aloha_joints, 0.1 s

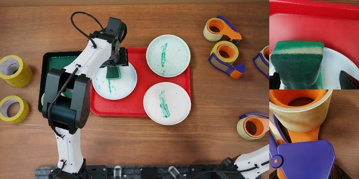R joints -50 122 71 -13 -36 -48, 362 -540 32, 68 9 -72, 11 -99 -2, 57. L joints -18 122 91 -47 -3 -19, 435 129 58, 21 -1 -98, 5 -100 2, 69. Camera 27 36 890, 33 1 -94, 0 -100 -2
[-0.312, 2.135, 1.584, -0.815, -0.051, -0.335, 0.74, -0.879, 2.129, 1.246, -0.232, -0.631, -0.845, 0.61]

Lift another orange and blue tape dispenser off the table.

[-0.294, 2.152, 1.555, -0.818, -0.044, -0.326, 0.75, -0.876, 2.130, 1.252, -0.235, -0.636, -0.851, 0.62]
